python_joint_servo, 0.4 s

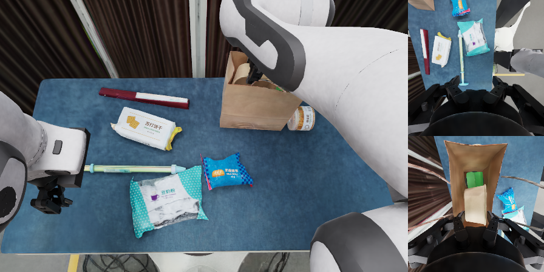R joints 14 19 -7 -98 9 116 55, 636 -143 265, -3 9 -100, -99 11 4, 57. L joints 0 -41 0 -154 1 112 45, 328 252 316, 0 2 -100, -100 1 0, 85. Camera 190 -12 869, 39 -1 -92, 0 -100 1
right.servo_j([0.241, 0.336, -0.124, -1.708, 0.149, 2.022, 0.955])
right.gripper.move(0.057)
left.servo_j([-0.002, -0.720, -0.001, -2.682, 0.015, 1.963, 0.791])
left.gripper.move(0.085)

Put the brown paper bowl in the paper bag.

right.servo_j([0.250, 0.343, -0.134, -1.711, 0.154, 2.040, 0.941])
